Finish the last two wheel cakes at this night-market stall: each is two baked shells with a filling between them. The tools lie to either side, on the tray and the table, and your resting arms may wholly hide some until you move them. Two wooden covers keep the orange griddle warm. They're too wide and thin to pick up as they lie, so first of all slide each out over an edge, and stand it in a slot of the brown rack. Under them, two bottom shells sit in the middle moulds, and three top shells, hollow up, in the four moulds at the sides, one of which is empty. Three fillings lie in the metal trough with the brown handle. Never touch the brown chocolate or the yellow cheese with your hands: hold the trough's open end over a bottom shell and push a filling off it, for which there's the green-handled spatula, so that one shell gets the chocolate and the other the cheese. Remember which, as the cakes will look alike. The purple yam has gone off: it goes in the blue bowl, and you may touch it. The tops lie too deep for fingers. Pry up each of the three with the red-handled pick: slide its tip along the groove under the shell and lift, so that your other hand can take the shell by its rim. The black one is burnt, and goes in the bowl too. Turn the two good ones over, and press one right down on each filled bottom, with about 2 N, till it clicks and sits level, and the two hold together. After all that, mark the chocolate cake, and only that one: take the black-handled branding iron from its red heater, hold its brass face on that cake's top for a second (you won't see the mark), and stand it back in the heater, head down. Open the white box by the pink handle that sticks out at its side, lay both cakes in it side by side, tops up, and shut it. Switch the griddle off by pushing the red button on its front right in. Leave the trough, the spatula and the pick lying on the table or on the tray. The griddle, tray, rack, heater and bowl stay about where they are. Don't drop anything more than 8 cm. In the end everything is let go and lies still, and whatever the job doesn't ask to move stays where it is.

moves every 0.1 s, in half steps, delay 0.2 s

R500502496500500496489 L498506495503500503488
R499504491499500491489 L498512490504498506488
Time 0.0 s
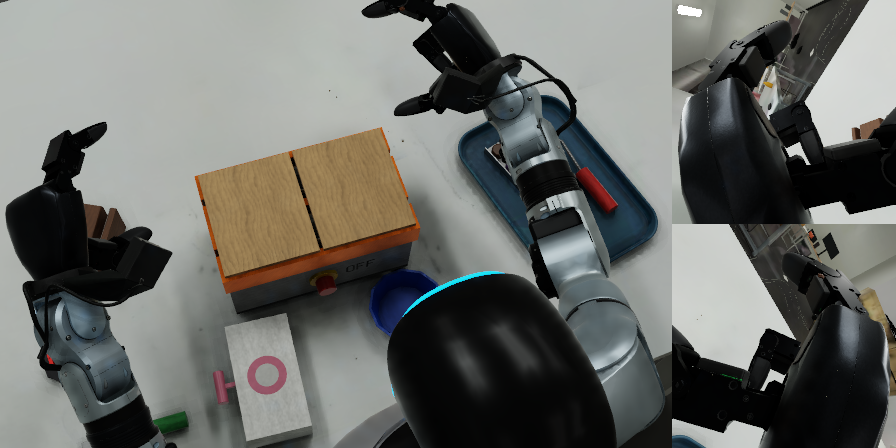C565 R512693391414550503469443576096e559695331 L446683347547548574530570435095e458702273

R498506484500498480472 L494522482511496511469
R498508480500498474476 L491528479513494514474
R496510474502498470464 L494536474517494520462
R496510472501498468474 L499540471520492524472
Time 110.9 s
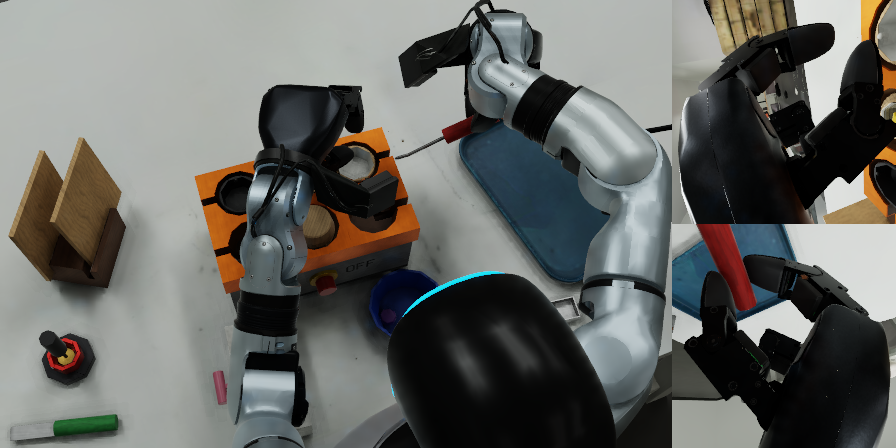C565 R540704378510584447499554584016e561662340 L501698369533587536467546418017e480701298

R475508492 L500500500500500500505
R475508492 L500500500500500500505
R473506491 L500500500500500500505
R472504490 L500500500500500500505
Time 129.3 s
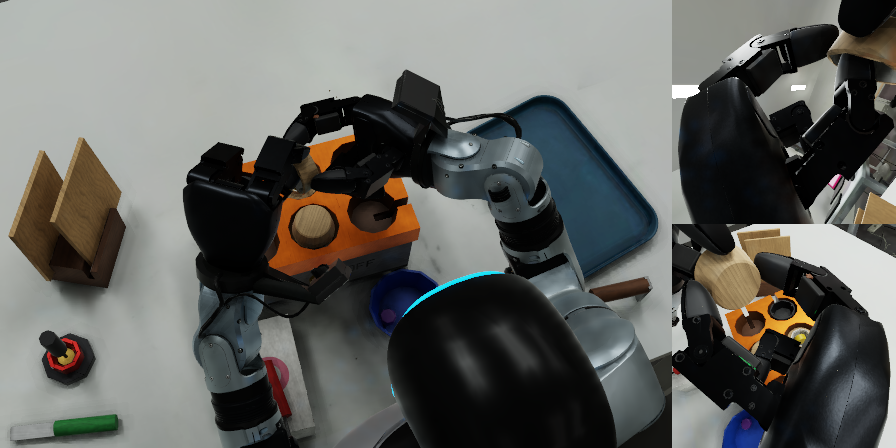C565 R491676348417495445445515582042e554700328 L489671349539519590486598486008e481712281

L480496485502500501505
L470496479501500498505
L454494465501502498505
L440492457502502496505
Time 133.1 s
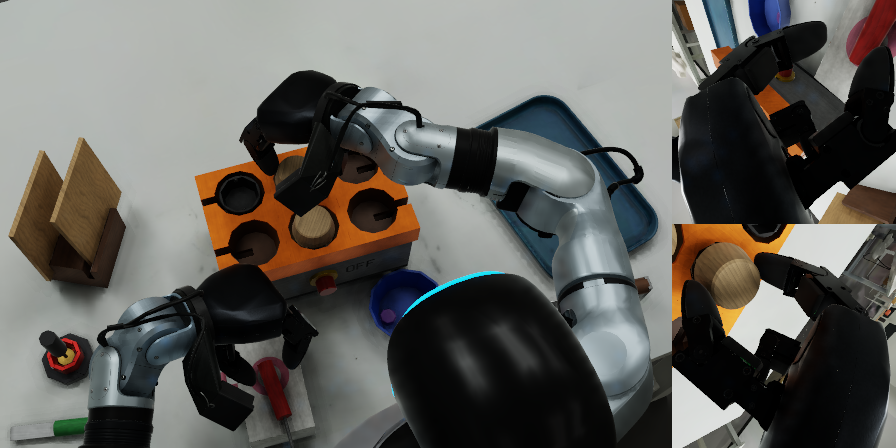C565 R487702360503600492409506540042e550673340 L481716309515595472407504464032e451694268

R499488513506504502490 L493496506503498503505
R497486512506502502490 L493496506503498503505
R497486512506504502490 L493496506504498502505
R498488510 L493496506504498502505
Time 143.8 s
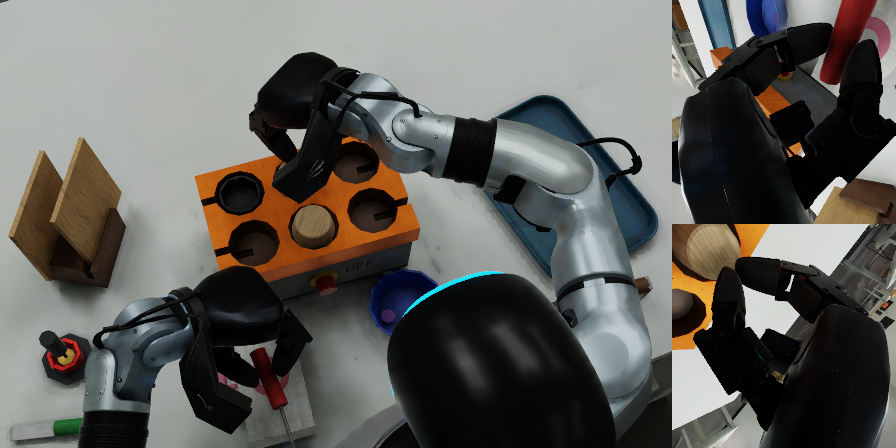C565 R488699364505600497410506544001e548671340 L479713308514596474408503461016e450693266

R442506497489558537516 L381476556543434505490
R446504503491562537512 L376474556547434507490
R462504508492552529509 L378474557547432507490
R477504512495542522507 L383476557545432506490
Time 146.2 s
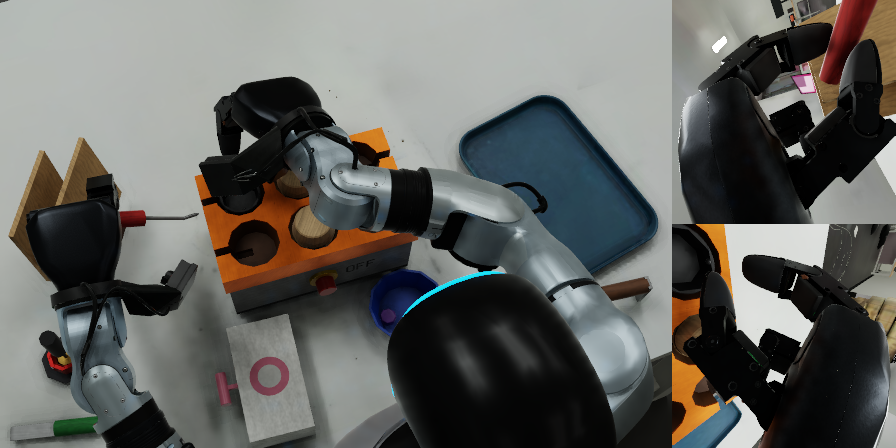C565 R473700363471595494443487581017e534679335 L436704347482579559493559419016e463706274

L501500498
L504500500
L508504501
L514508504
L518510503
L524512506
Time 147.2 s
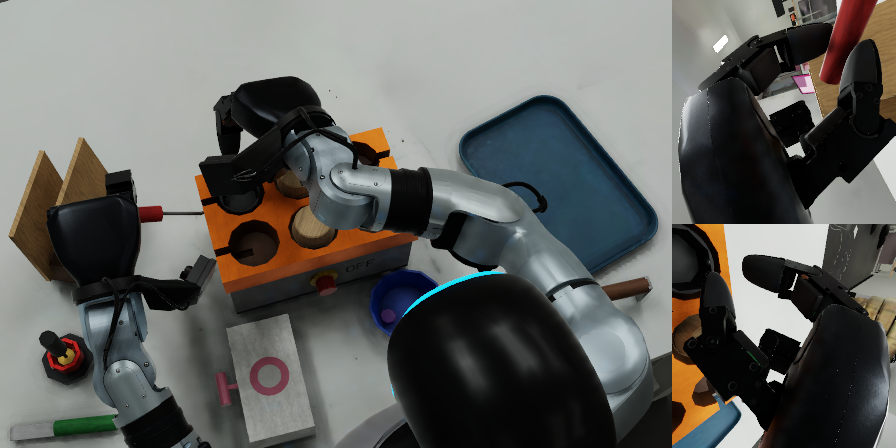C565 R473700363471595494443487581017e534679335 L441704348482578559493559420016e466708274

L518504503
L518504503
L520504504
L516506503
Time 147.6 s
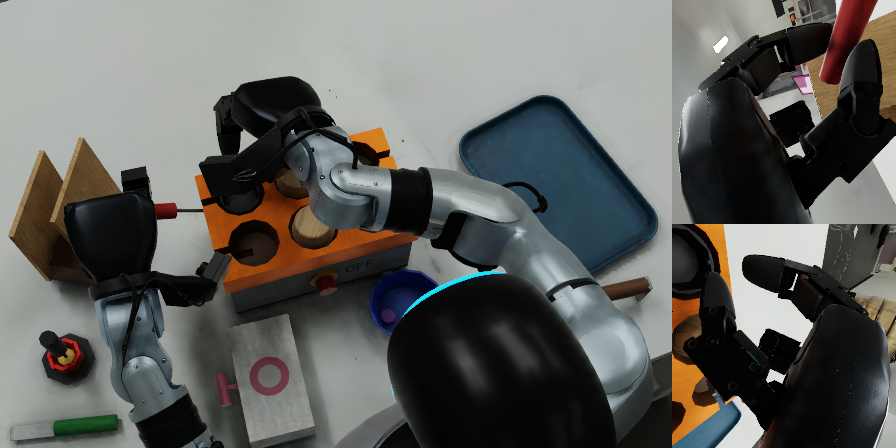C565 R473700363471595494443487581017e534679335 L445704349481578559493559420016e468710275

L509506499
L504506500
L503506499500498496490
L501508498502498490490
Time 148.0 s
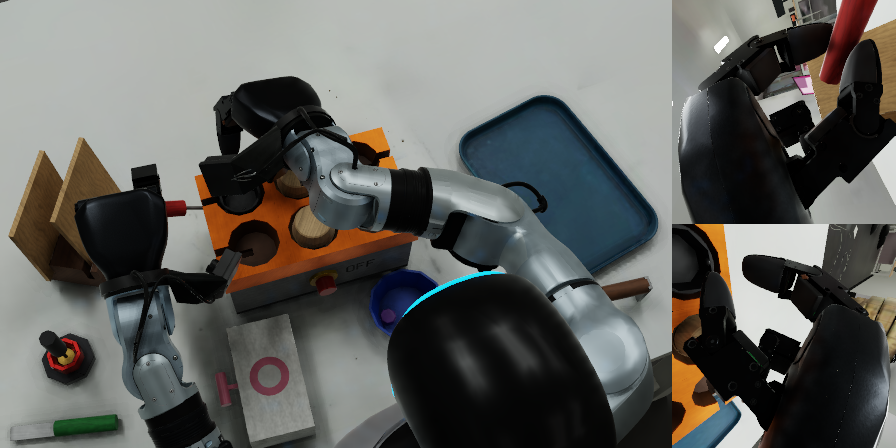C565 R473700363471595494443487581017e534679335 L447704350481578559493559420016e470710275

L497508497504500480490
L493506497508500471490
L493508497511502463490
L493506497511502463490
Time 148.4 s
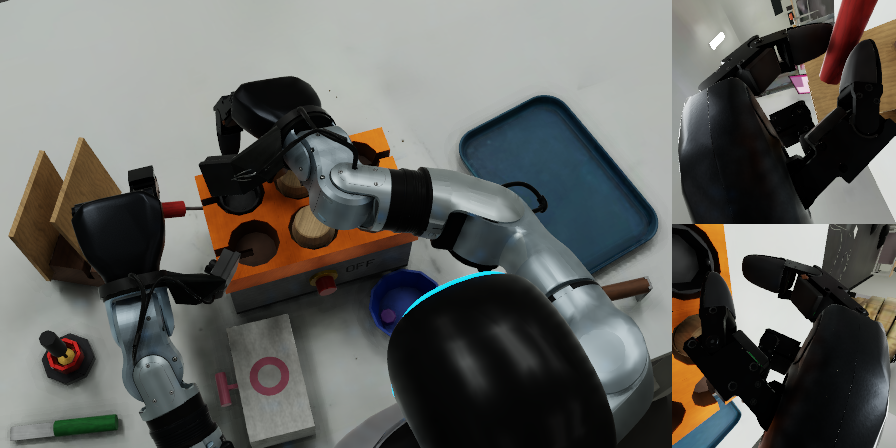C565 R473700363471595494443487581017e534679335 L446705350485579560498560420016e470710275

L496502498508502475490
L502500501505502487490
L504500502502502494490
L503500503
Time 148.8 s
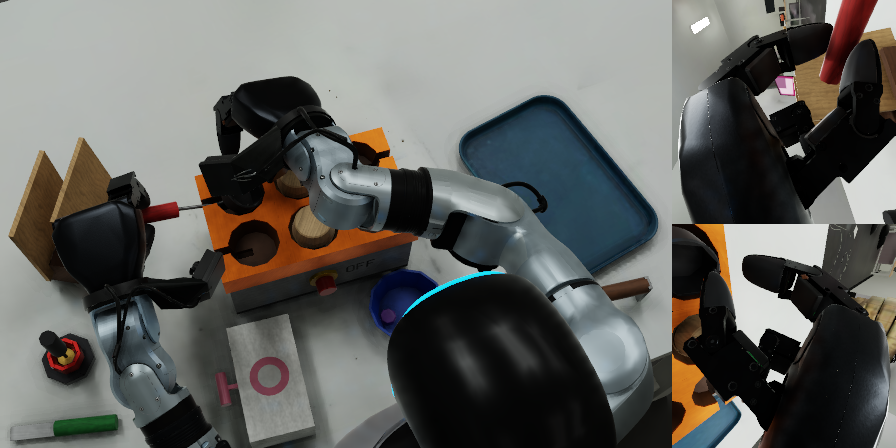C565 R473700363471595494443487581017e534679335 L445706349498577564509564423016e471711275

L503500503
L504500502
L504498502
hold
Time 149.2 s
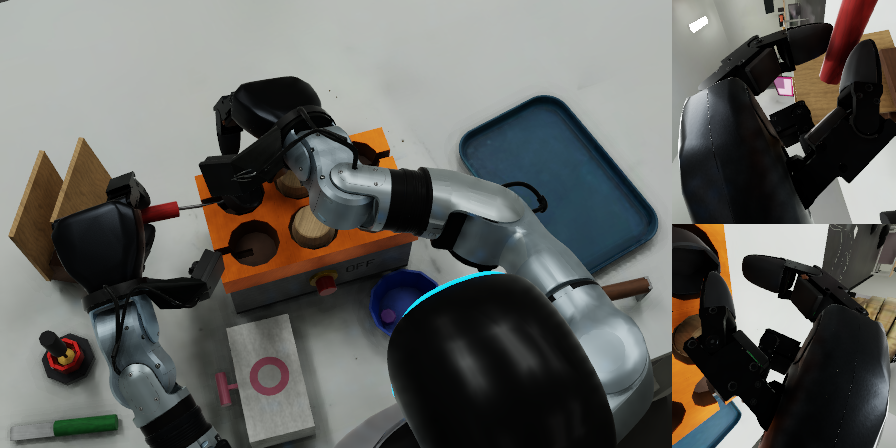C565 R473700363471595494443487581017e534679335 L445706349499577564510564424016e471711275

hold
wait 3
R499504497504500506500
R496508494509500510500
R491516492510500513500
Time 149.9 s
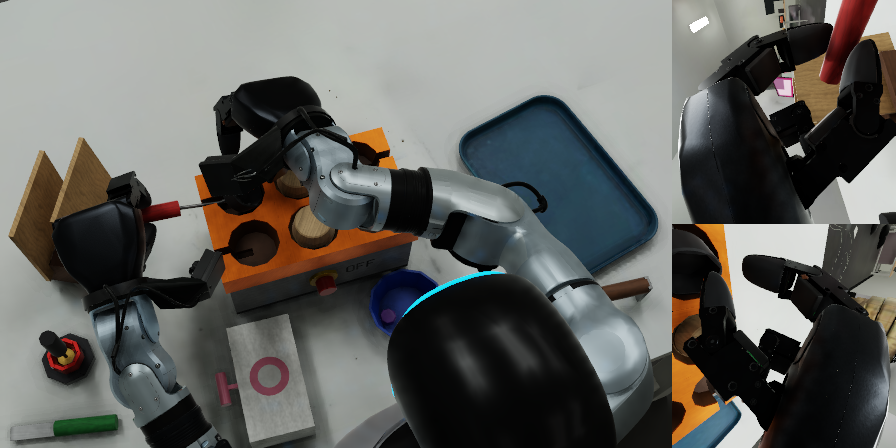C565 R473700363470595494443487581017e534680335 L445706349500577564510564424016e471711275

R489518495510500513500
R486520496507498509496
R486520498505498504500
R491512501504500502483
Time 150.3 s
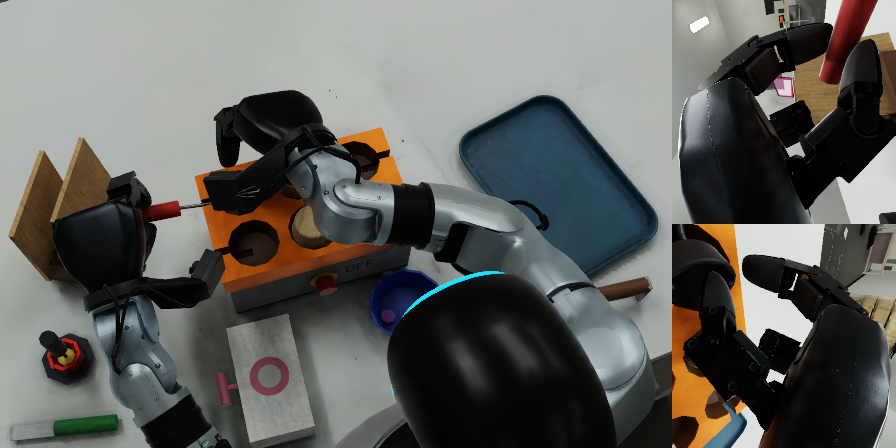C565 R472704362465594498444481581017e535684333 L445706349500577564510564424016e471711275

R499508502502502501484
R500504500500500500492
hold
hold
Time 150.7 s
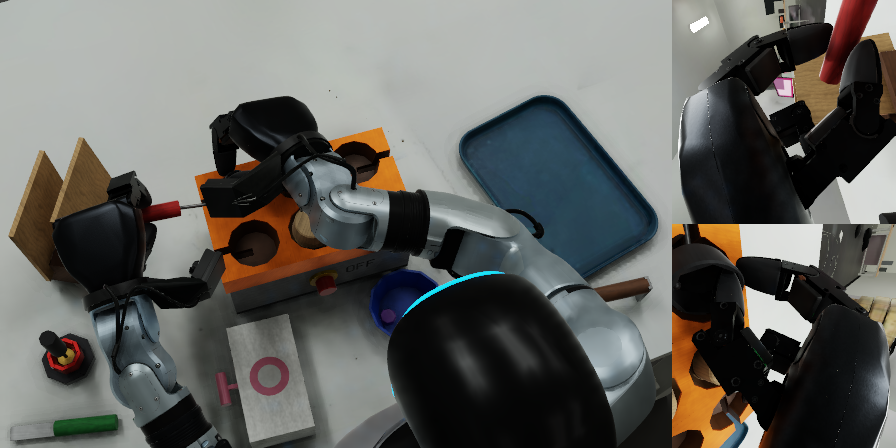C565 R470706362464593499444479580002e534685332 L445706349500577564510564424016e471711275

hold
hold
hold
R501496498
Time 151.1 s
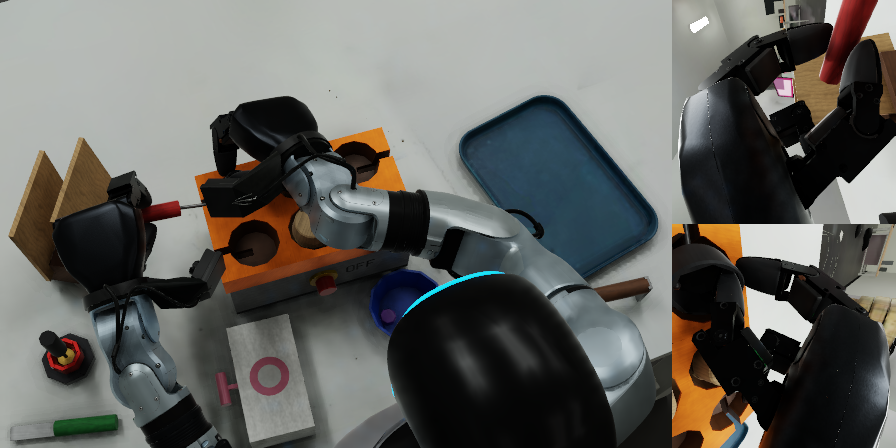C565 R470706362464593499444479580002e534685332 L445706349500577564510564424016e471711275

R501490498
R506480500 L484494496
R510472507 L471488492
R512470507 L465488490
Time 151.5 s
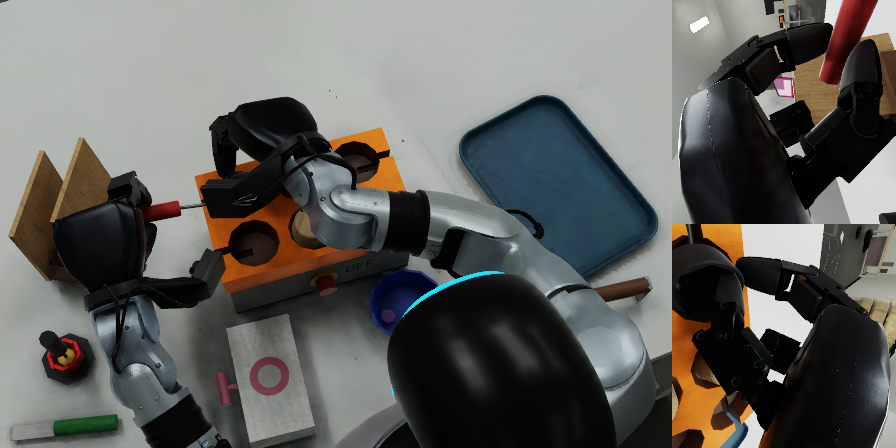C565 R470705361464593498444480580002e535685333 L445706349500576564509564424016e470710275

R506480502 L477496493
R508482501 L482496492
R510480502 L480496491
R510478502 L477494493
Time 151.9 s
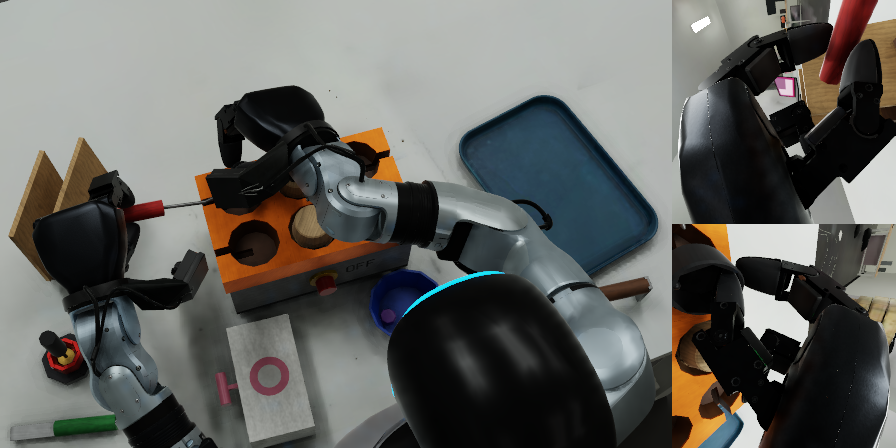C565 R472702363465593499444479580002e536684334 L441704348500576565509565424016e467709275

R508480501 L479496493
R509482504 L481496494
R509482504 L480496491
R507482503 L482496492
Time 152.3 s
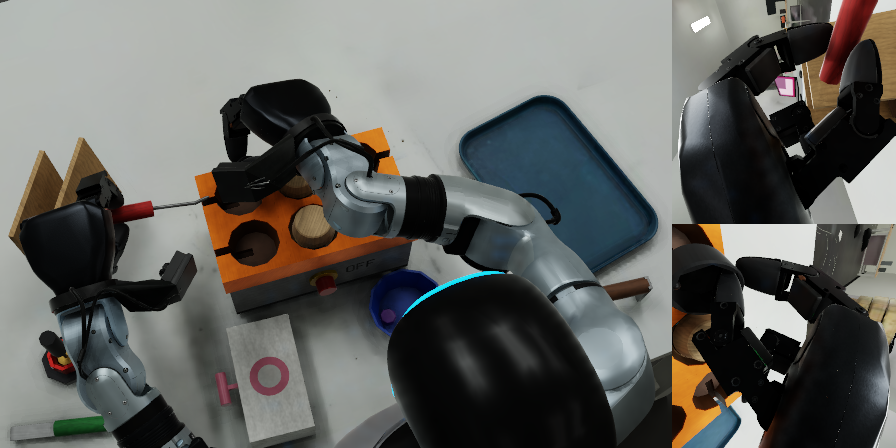C565 R474700363465594499444479580002e537682335 L438702347500576565509565424016e466708275

R504486502 L487498495
R502492501 L491500496
R502494501 L493500497
R501494503 L493500497
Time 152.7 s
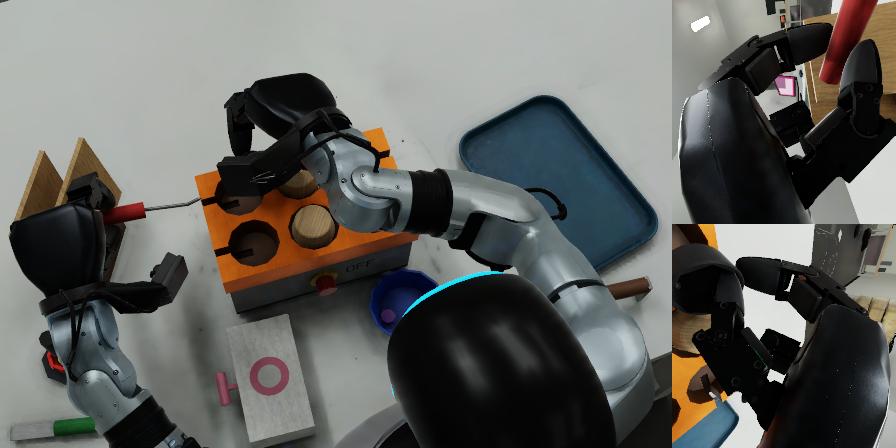C565 R475698363465594499443479580002e538681336 L436702347500576565509564424016e464707275

R501494503 L493498497
R501494503 L493500497
R501496503 L494500498
hold
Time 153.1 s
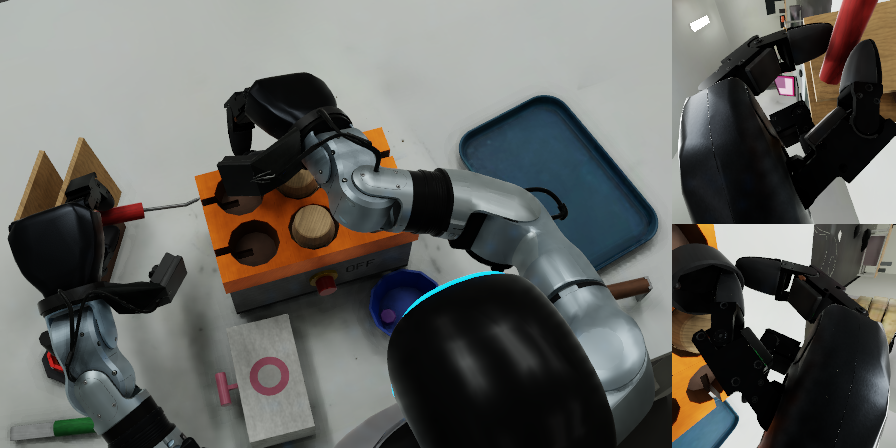C565 R475698363464593499443479580002e539681336 L436702346500576565509564424016e464707275

hold
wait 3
R507496479507488505500 L504478491492492492490
R515490459511476509500 L506456481486484487490
R525484420522452514500 L511420463476468475490
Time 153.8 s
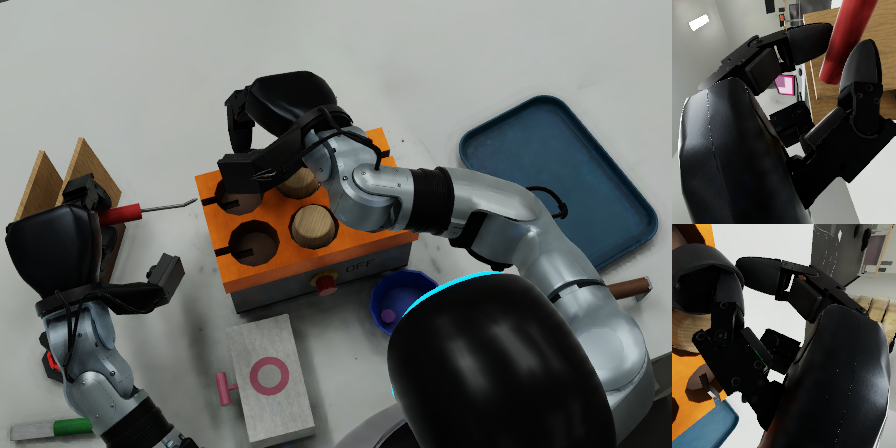C565 R476697363464593499443479580002e540681336 L435702346500577563510563423016e464707276

R531480391532436518500 L515400450466456466490
R542486381540426513500 L516416437461446460490
R547492379543424507500 L517448429458444456490
R554510393546426498500 L517512425457446458490
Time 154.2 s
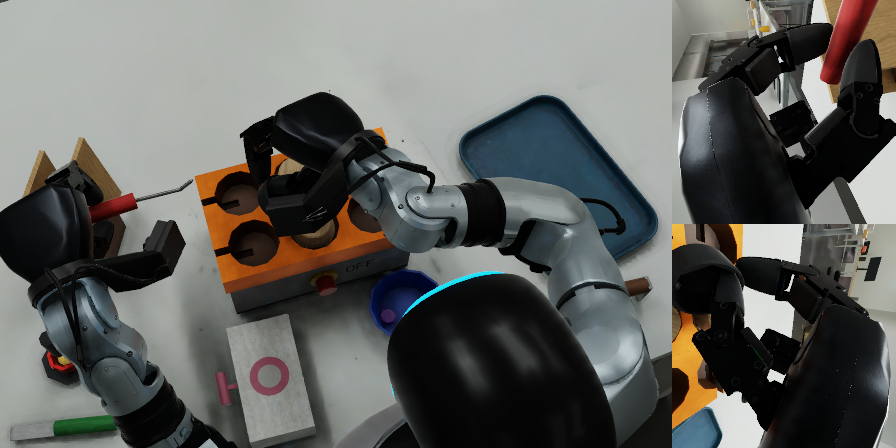C565 R482695352458591500427466560002e553685337 L438688340503586550533547418016e464705281

R558524403547428492500 L519558423458448461490
R566542421546432483500 L517600433468458469490
R568554431545434476500 L515614443476468479490
R573568450542436468500 L511622453485478489490
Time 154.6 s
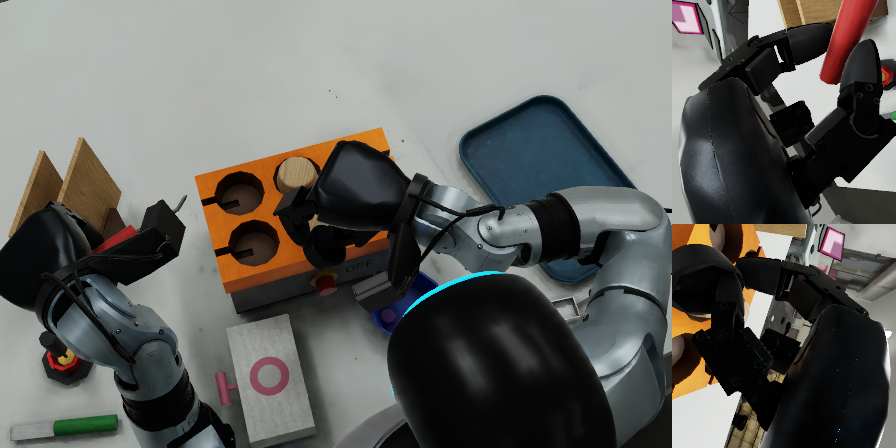C565 R494697337459591509411458515002e570682335 L441690328514595529564514424016e464703284

R576576463542438463500 L507618462491484496490
R581584482538444455500e535480480 L508618466494488498490
R583588494539448454500 L508620471496492498490e559526427
R570592499530458460500 L506610481e548516442
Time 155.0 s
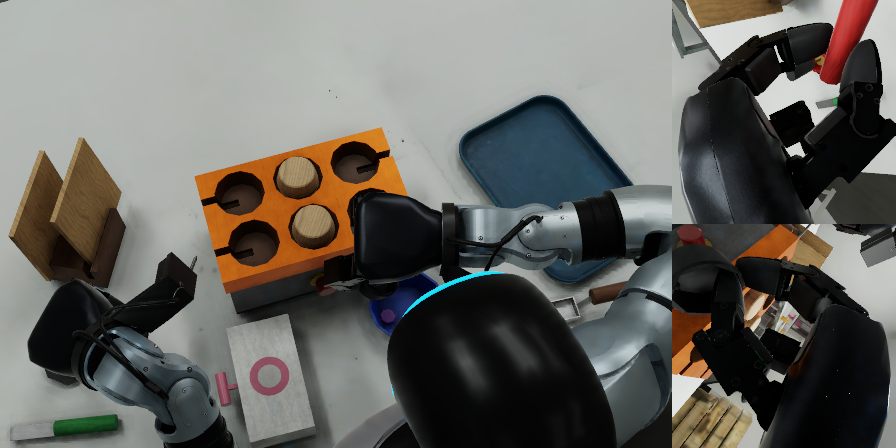C565 R507707331471593522407478471002e580676331 L443712318519596520574499433016e474712272

R556594500522468468500 L506598492
R534590497509482480500 L505570498
R520586493500492489500 L503552497
R510558491 L503528497
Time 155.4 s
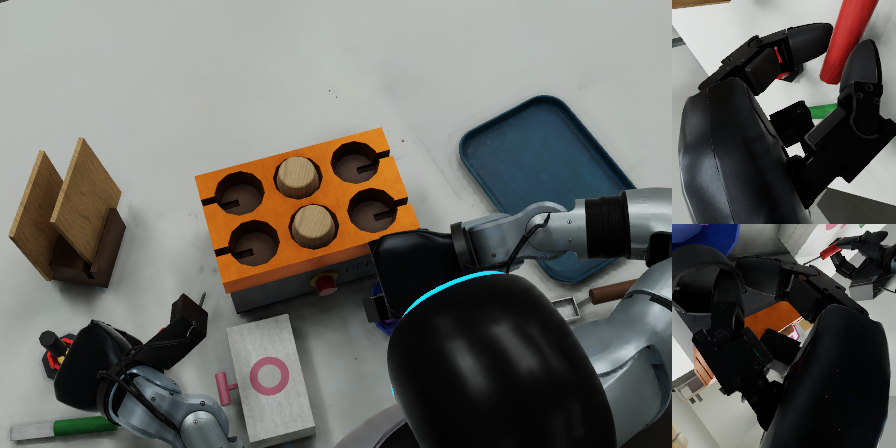C565 R517721332483592536415505448002e582676329 L444730315520596521576498436016e482715263

R509532493 L504518495
R507512494496502498523 L504510495497500501524
R507510490494502498523 L505508493496500498524
R505510489494502498518 L505508493496500498518
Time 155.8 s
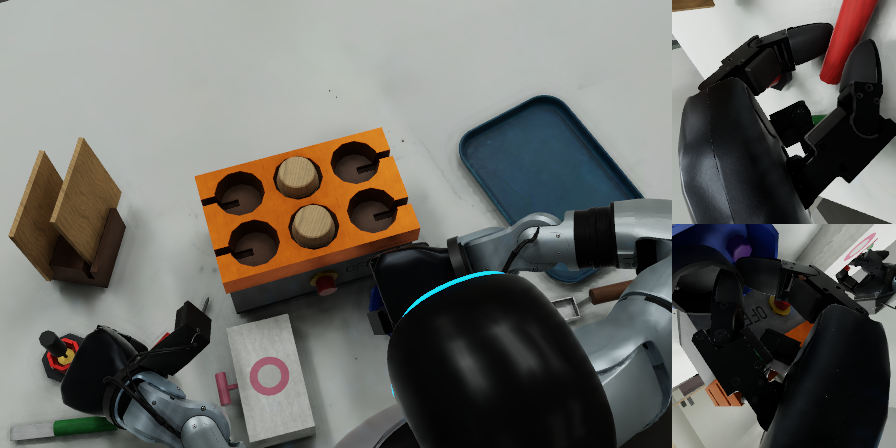C565 R518729332484592537417508445002e581679329 L444735316519596521576499435017e483715262

R505510487494502498513 L505508493496500498513
R504506491496500498509 L502506494497500501510
R502504494498500499507 L503504499497500501508
R502502496498500499506 L500502500499500502506
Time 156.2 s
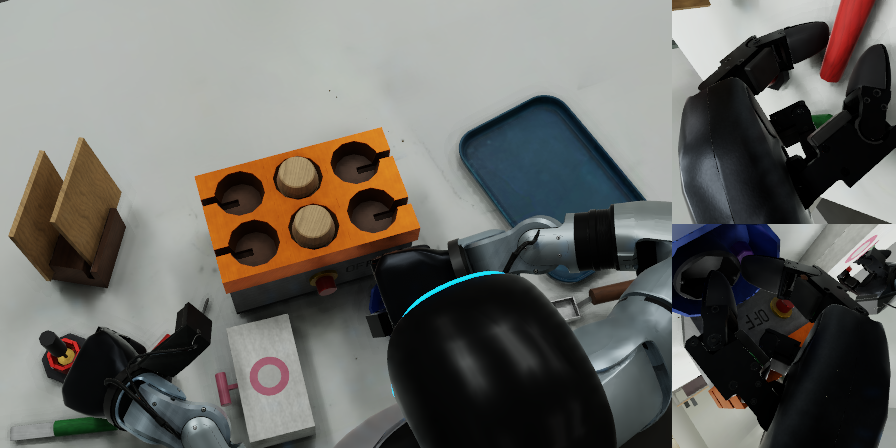C565 R518730331485592536416508446015e581680329 L444735315520596521576498435028e484715262

R502502496498500499506 L498500499499500502506
R501500498500500500505 L498498499499498502505
R501500498500500500505 L499500497500498500505
R500500500500500500505 L498500499500500500505
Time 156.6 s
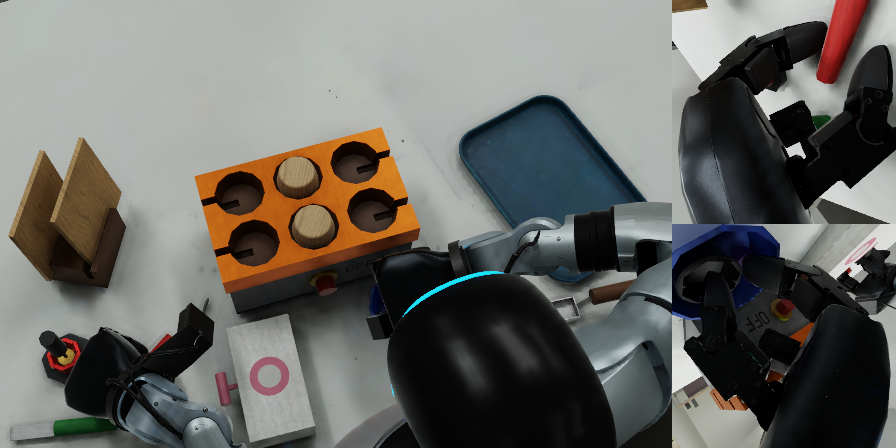C565 R519730331485592535416508446017e581680329 L445736315520596520576498435029e484716262

R499500502500500500505 L500498500500500500505
R499500502500500500505 L500498500500500500505
R501478498500500500505 L500486500500500500505
R502456496500500500505 L498474499500500500505
R499436491 L493446501502500501505
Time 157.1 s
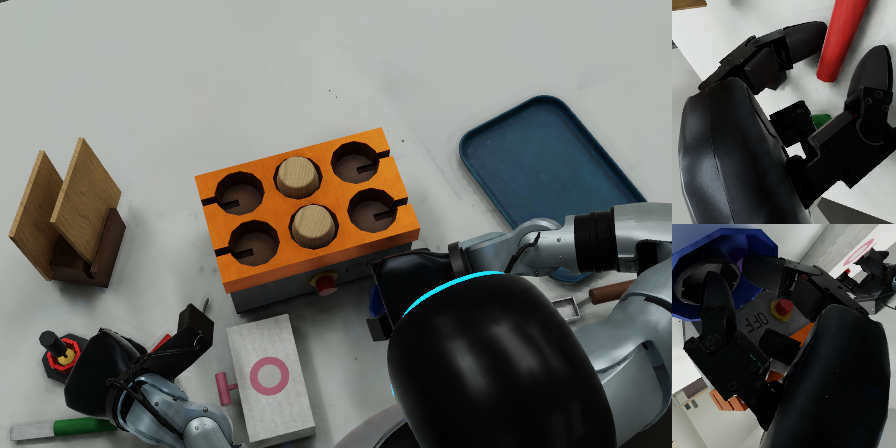C565 R519730331486592536416508446017e582679329 L445736315520596520576497435030e484715262

R498432488 L492426503502500501505
R498456488 L466416514509504495508
R497478492 L441416523515508489508
R495492496 L423424524522516479510
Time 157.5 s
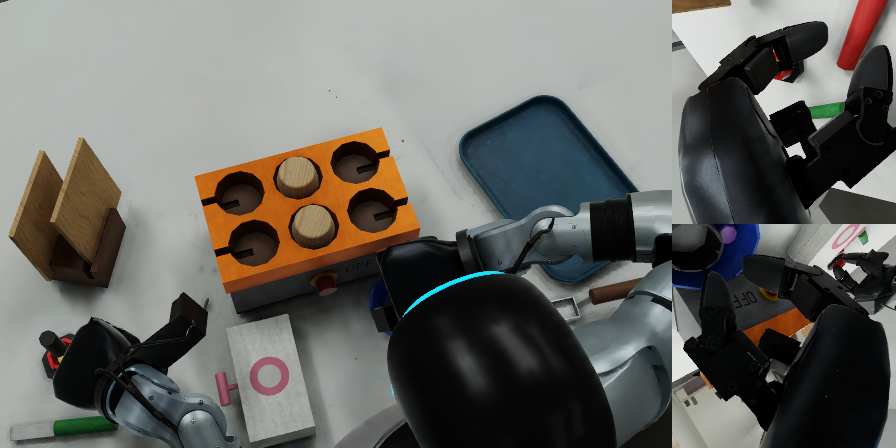C565 R520721330486592536416509446017e584674329 L443726315520596520575498434030e479714264

R496494498 L418436520522520473509
R498496499 L408460498529524467508
R497496501 L402480480535528463507
R497496501 L421498471533522468506
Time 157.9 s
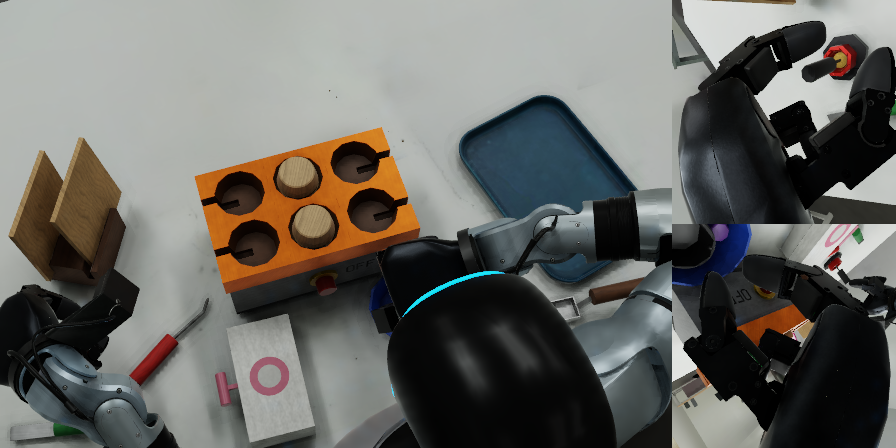C565 R520720329486592536416508446017e584674329 L429713319531591528569499428034e464708269

L446504475529516478506
L475502487520510489506
L488494497513504495505
L497486503509502499505
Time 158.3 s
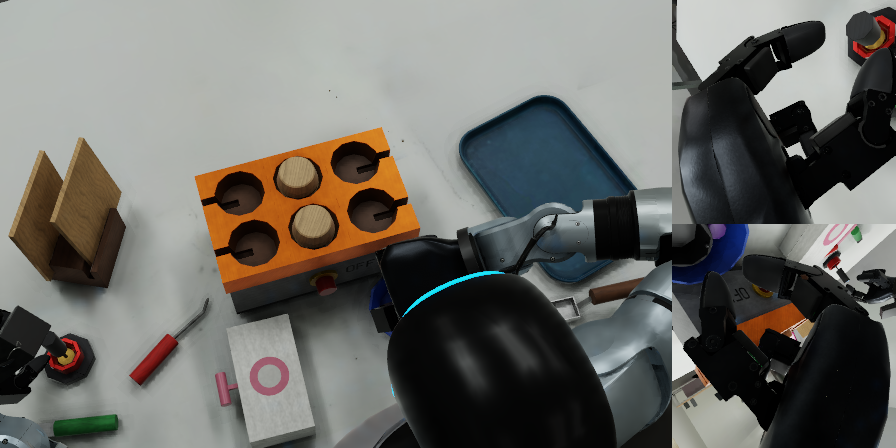C565 R519719330486592535416508446017e584673329 L417714314549580535560498420035e455701267

L495484502508500501505
L497484503506500500505
L495484502506500500505
L497488503504500500505
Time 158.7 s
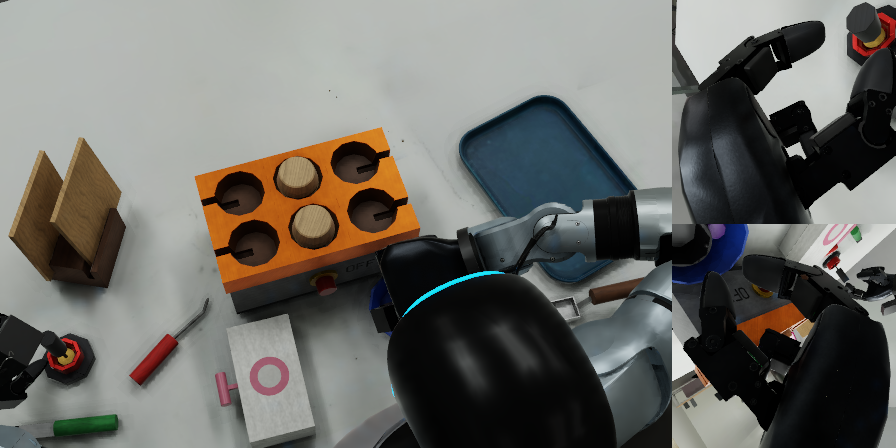C565 R519719329485592535416508446017e584673329 L416714314551578536559499419035e455700267

L497494501503500499505
L500498500502500501505
L500498500502500501505
L500498500500500500505
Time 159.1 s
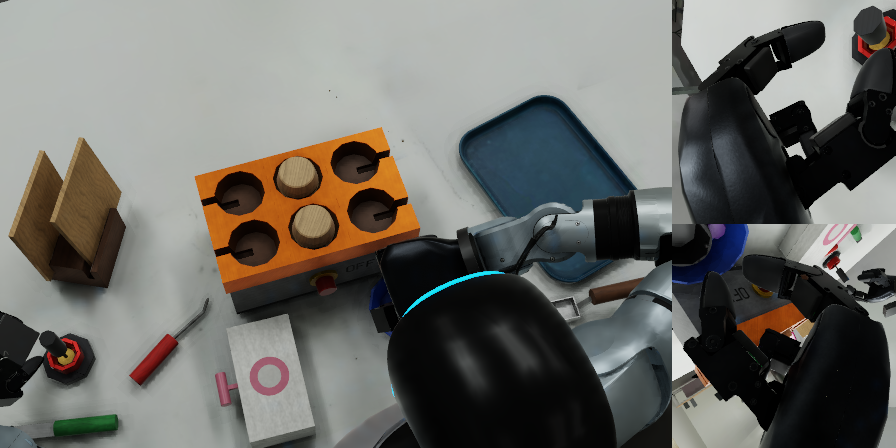C565 R519719330485592535416508446017e584673329 L416713314551577538559501419035e454700267

L500500500500500500505
L500500500500500500505
L505506504500500500505
L508512506500500500505
L517524511
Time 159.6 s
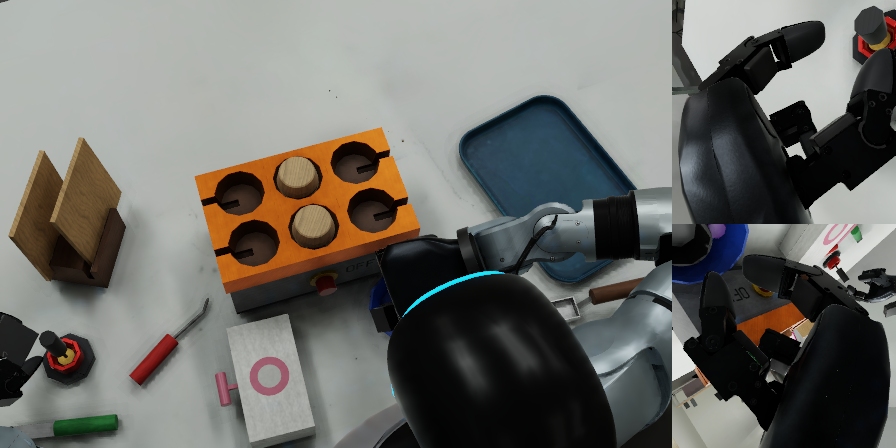C565 R519719330485592535416508446017e584673329 L416713314551577539559501419035e455700267

L521534513
L521536513497498501496
L519532512
L510522507497498503465
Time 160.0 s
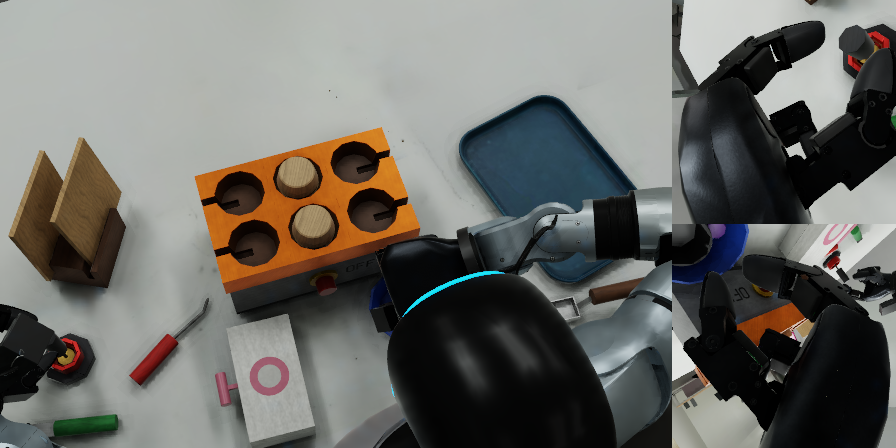C565 R519719330485592535416508446017e584673329 L419716317552576540559502419035e457702268

L504512502497500503466
L501508498497500501479
L501508498497500501486
L501508498497500501487
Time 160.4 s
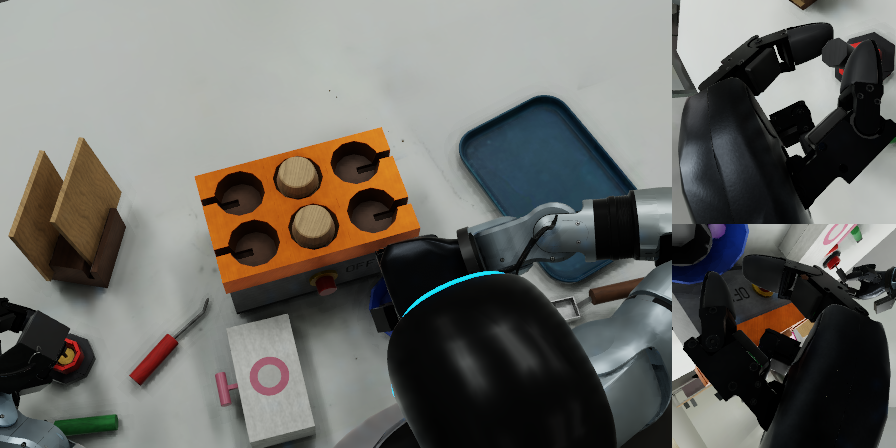C565 R519719330485592535416508446017e584673329 L421719318551576540559503419017e459704268

L501508498496500500487
L501506498
L501506498
L501500498
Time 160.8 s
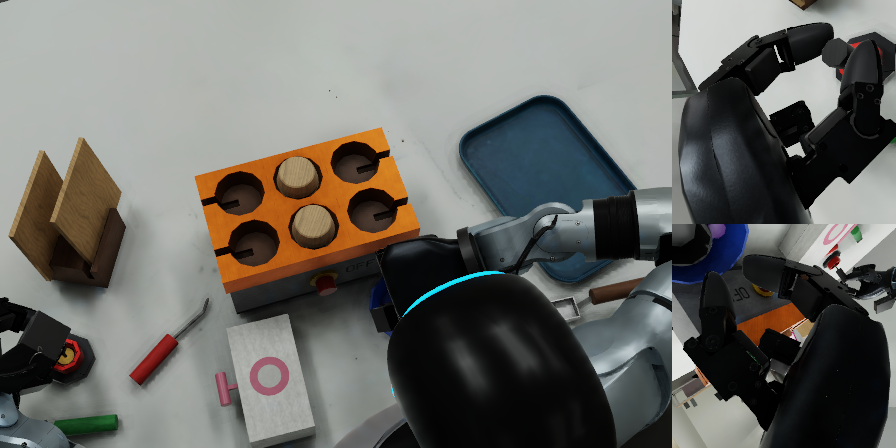C565 R519719330485592535416508446017e584673329 L421719318550577540559503419017e459704268

L501494498
L502480496
L501464498
L500442500
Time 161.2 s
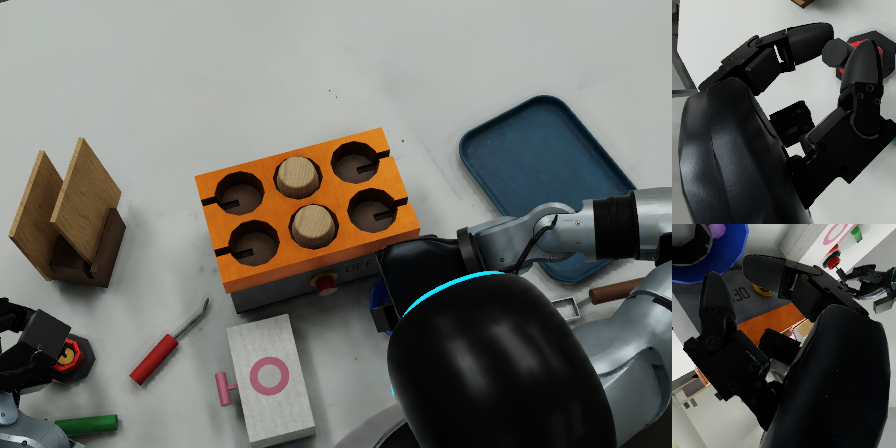C565 R519719330485592535416508446017e584673329 L421719318551577539559502419017e458704268

L499428502
L499448502
L499470502
L499486502
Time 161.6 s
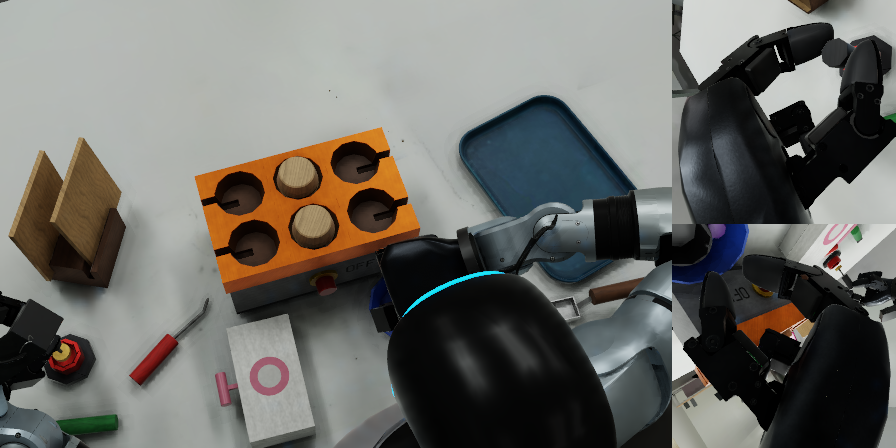C565 R519719330485592535416508446017e584673329 L421711318551577537559500419017e457702268

L497488503
L497488503
L497488503
L499492502
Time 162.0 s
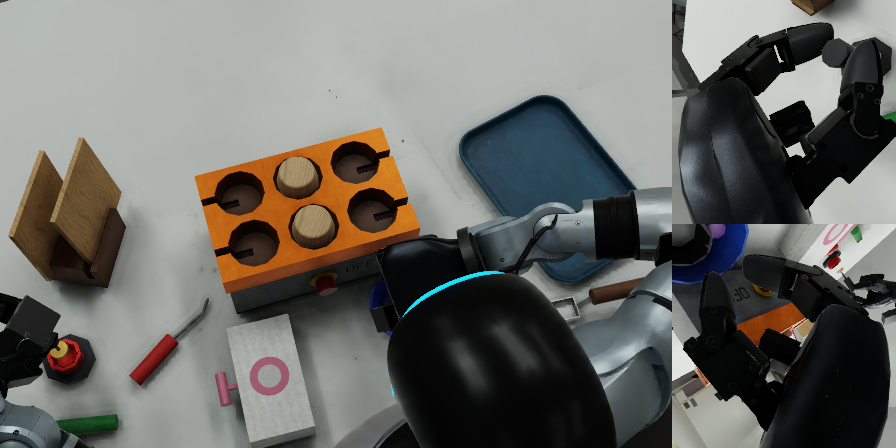C565 R519719330485592535416508446017e584673329 L421710318551577538559500419017e457702269

L500494500
hold
hold
hold
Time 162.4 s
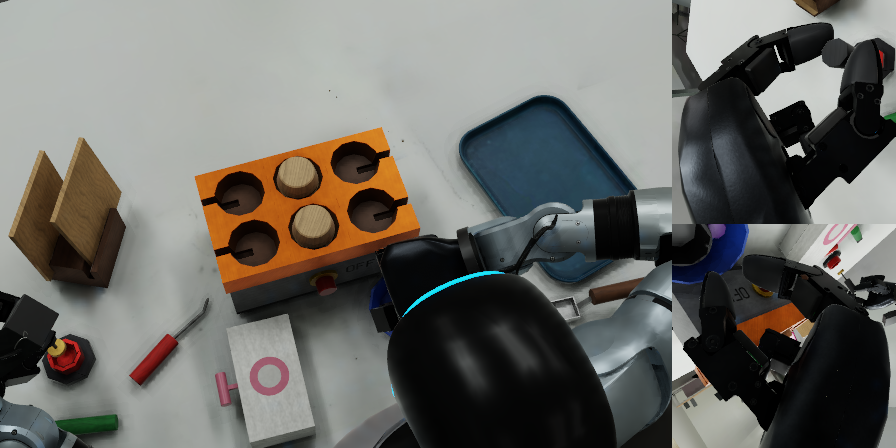C565 R519719330485592535416508446017e584673329 L421709318551577538559501419017e456702269

hold
L517486507506510500490
L533470514512522503490
L566446528522544505490
L590432538526558505490
L608432543523564503490
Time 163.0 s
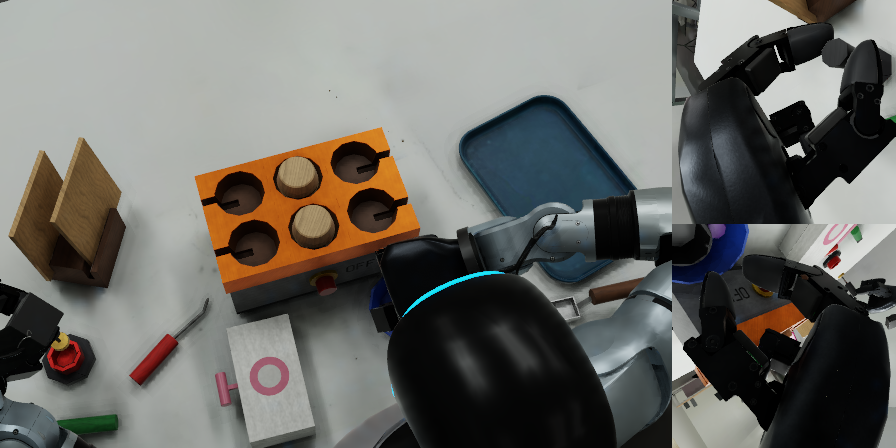C565 R519719330485592535416508446017e584673329 L424705319552577537553505415017e456702270

L615438546518566503490
L621450547510562502490
L623458548506560500490
L626468547498554499490
